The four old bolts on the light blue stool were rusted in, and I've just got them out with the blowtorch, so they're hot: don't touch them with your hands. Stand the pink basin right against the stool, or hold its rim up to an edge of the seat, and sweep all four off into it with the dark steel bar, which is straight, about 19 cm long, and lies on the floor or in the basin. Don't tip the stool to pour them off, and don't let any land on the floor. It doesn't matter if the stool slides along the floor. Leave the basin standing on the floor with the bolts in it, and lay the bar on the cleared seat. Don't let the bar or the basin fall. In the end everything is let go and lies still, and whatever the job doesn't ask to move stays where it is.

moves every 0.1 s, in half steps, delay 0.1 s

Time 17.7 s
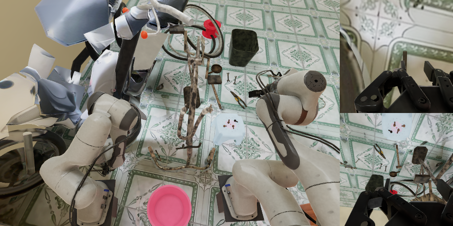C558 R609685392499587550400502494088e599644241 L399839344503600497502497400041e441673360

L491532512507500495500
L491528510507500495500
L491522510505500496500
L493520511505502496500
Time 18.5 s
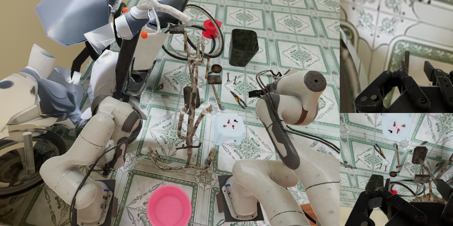C558 R609685392499587550400502494088e599644241 L398844345503600498504498400041e442679361

L500508506504502494500e497508503
L501506508504502494500e497504503
L501504508504502494500
L501502508504502494500
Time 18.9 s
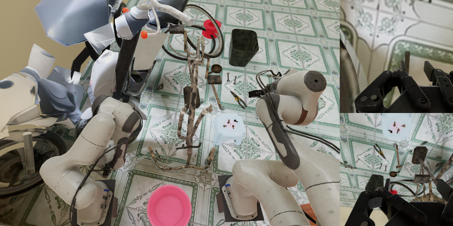C558 R609685392499587550400502494088e599644241 L398845345503600498504498400041e442680362

L498502507505502496500
L495500504
L496498499
L497496497
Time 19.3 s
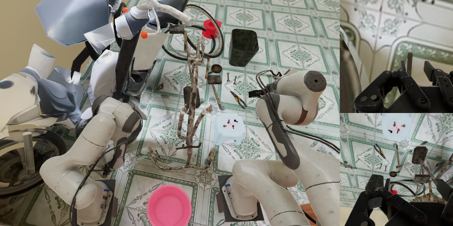C558 R609685392499587550400502494088e599644241 L398846346505600500503500400041e442681362

L501496496
L501496497
L501496497
L502496499
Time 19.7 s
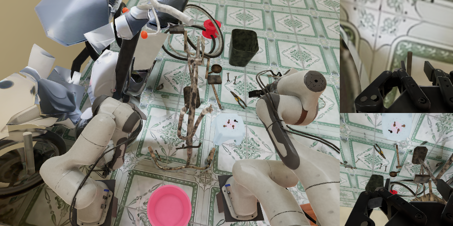C558 R609685392499587550400502494088e599644241 L398846346505600500503500400041e442681362

L503496501
L503496501
L503496501
L503496501
L503496501
L503496501
L503496501
L503498501
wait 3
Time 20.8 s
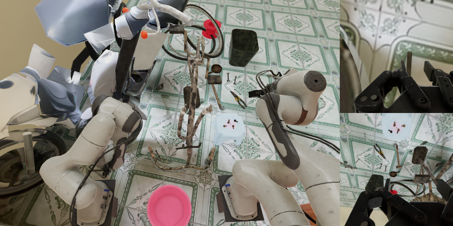C558 R609685392499587550400502494088e599644241 L398845346505600501503501400041e442681362

hold
L500512500
L500522500
L501532502
L498542501499502503500
L496550499
L497554497
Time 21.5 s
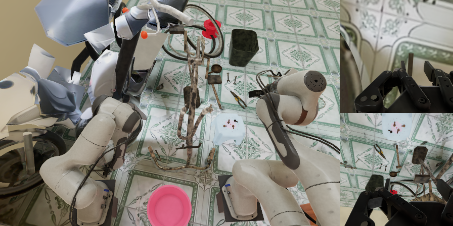C558 R609685392499587550400502494088e599644241 L398847347505600502503502400041e443682362

L496552495
L498550494e520558497
L498546494e520552495
L498542494
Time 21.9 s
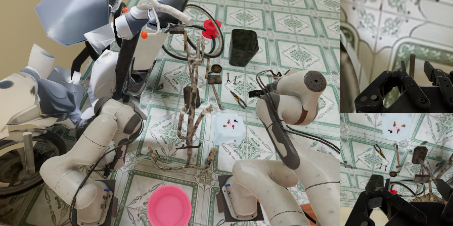C558 R609685392499587550400502494088e599644241 L398850347505600502502502400041e443685362

L496538495
L496536495
L496536495
L496536495
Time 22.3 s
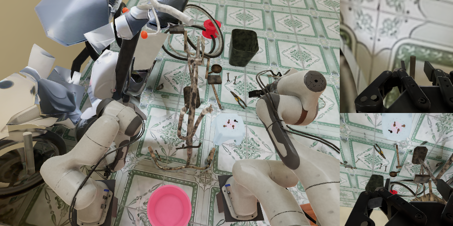C558 R609685392499587550400502494088e599644241 L398852347505600502501502400041e445688362

L496534495
L498534494e518540491
L498532494e520540491
L498532494496496501500
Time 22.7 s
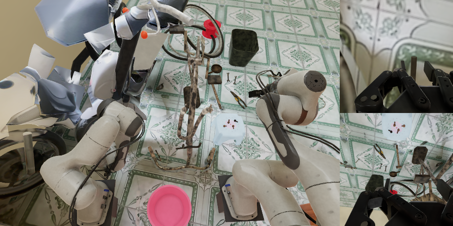C558 R609685392499587550400502494088e599644241 L399854347505600502501502400041e445690362

L495530493497496503500
L494526496
L492524496
L492522496
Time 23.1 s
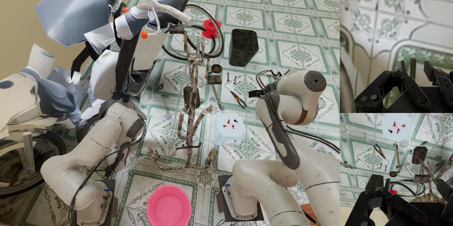C558 R609685392499587550400502494088e599644241 L399855346505600501501501400041e447691361

L492522496
L492520496
L493516498
L496510499
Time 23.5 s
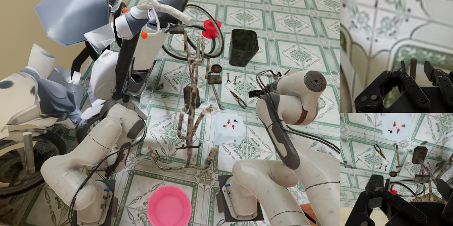C558 R609685392499587550400502494088e599644241 L398857346504600501503501400041e447693361

hold
hold
hold
hold
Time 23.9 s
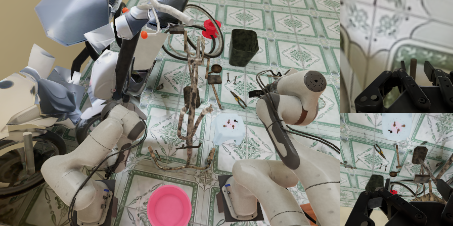C558 R609685392499587550400502494088e599644241 L398858346504600501503501400041e448694360

hold
L498502501
L498504501
L498506501
L498508501
L498508501
L498508501
L498508501
L498508501
L498508501
L498508501
L498508501
L498508501
L498500501
L498490501
L498492501
L498494501
L499496498498502501460
L501494497497502499460
L502494499497502499463
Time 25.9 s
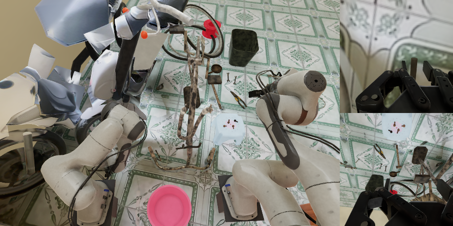C558 R609685392499587550400502494088e599644241 L398857346503600501503501400032e448694360

L504496501499502498473
L507492502499502498483
L500500500500500500500
hold
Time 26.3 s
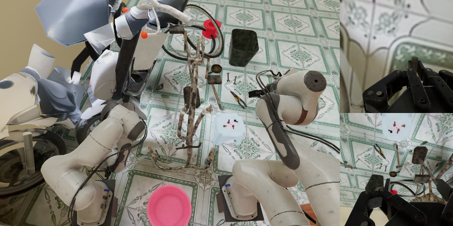C558 R609685392499587550400502494088e599644241 L397857346503600500503500400012e448694360

hold
L500500500500500500514
L500486500500500500488
L502472499500500500488
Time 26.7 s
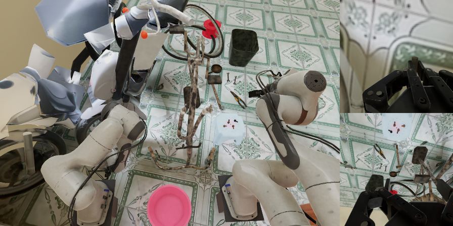C558 R609685392499587550400502494088e599644241 L397857346503600500503500400015e448694360

L508454497497502499482
L513434495497504499488
L525412493494508496488
L535392492492510494488
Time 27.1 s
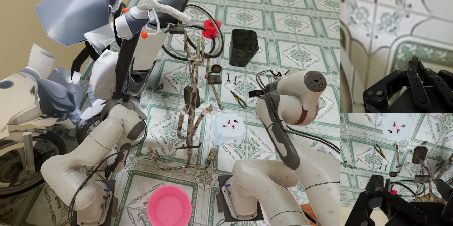C558 R609685392499587550400502494088e599644241 L397855346503600500501500400012e448691360

L552382490489514493490
L564378490488518491490
L567390487488518490490
L565406481488518491490
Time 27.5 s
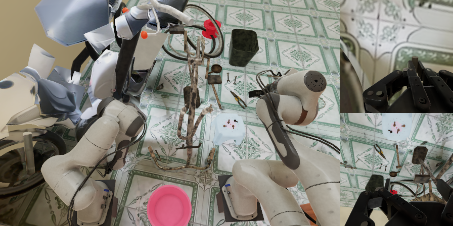C558 R609685392499587550400502494088e599644241 L404844347506600495493495400012e447680358

L546428479491512493490e486414478
L527446480494508496490
L512458481
L507466483
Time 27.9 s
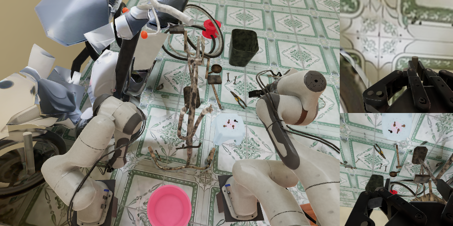C558 R609685392499587550400502494088e599644241 L409839346508599492489493401012e447672356

L505468485
L506468487
L509470490
L509476497
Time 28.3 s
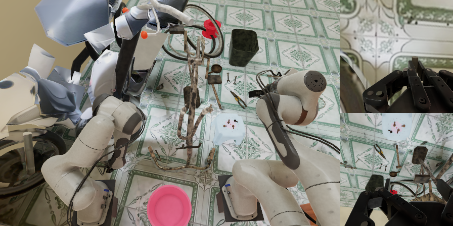C558 R609685392499587550400502494088e599644241 L408837345508599490488491401012e446670356

L509484501
L505494502
hold
L497506499
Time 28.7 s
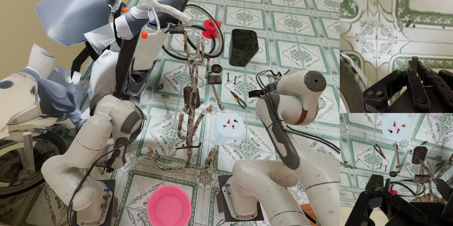C558 R609685392499587550400502494088e599644241 L410834345509599491487492401012e446667355

L496508499
L496508499
L511506496498506501490
L527504492496514499490
L553500488491526499490
L573496489491534499490
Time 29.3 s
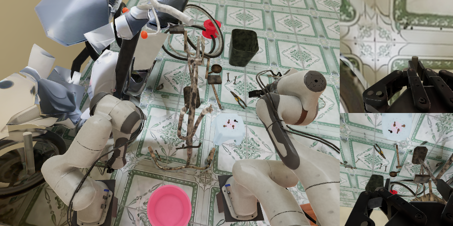C558 R609685392499587550400502494088e599644241 L412834342509599488482489402012e447666354

L588488492491542499490
L594482490493546498490
L597478487497548497490
L596476483499550496490
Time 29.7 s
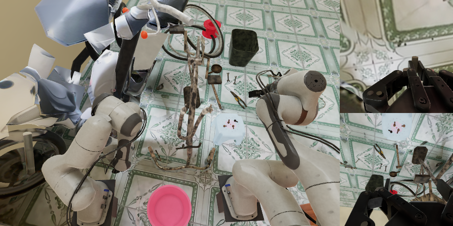C558 R609685392499587550400502494088e599644241 L423833340507598481464485408012e449665351

L593472480501552496490
L591470476502554493490
L589468475505554490490
L586464474506554487490
